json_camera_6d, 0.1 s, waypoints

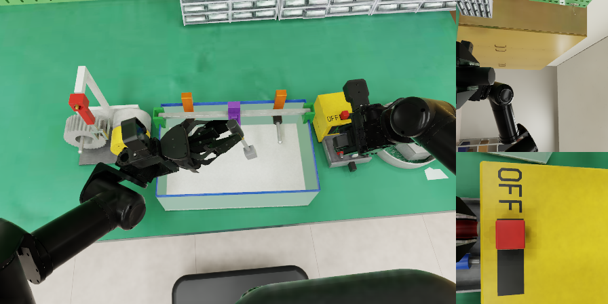R 316 -15 923, -4 18 98, 99 -13 6, 19. L 9 -40 652, 93 -32 -19, 21 88 -43, 20. Camera 862, 0 -42 -91
{"right": {"position": [0.316, -0.015, 0.923], "rotation": [-0.134, -0.976, 0.173, 0.990, -0.125, 0.064], "gripper": 0.019}, "left": {"position": [0.009, -0.040, 0.652], "rotation": [-0.305, -0.361, -0.881, 0.211, 0.877, -0.432], "gripper": 0.020}}

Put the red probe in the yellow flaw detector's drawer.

{"right": {"position": [0.317, -0.016, 0.911], "rotation": [-0.135, -0.976, 0.174, 0.990, -0.125, 0.063], "gripper": 0.028}, "left": {"position": [0.011, -0.036, 0.654], "rotation": [-0.319, -0.452, -0.833, 0.268, 0.800, -0.537], "gripper": 0.000}}
